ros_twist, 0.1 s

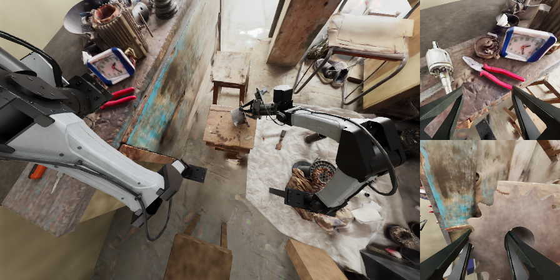R 372 71 112, 1 93 -36, 16 -35 -92, 55. L 138 519 435, 43 63 -65, 83 -55 1, 80. Camera 19 104 683, 26 17 -95, 23 -97 -11

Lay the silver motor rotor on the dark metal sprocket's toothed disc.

right_twist: {linear: {x: 0.000, y: 0.000, z: 0.000}, angular: {x: 0.00, y: 0.00, z: 0.00}}
right_gripper: {position: 0.016}
left_twist: {linear: {x: -0.069, y: 0.125, z: 0.007}, angular: {x: -0.03, y: 0.01, z: 0.57}}
left_gripper: {position: 0.080}
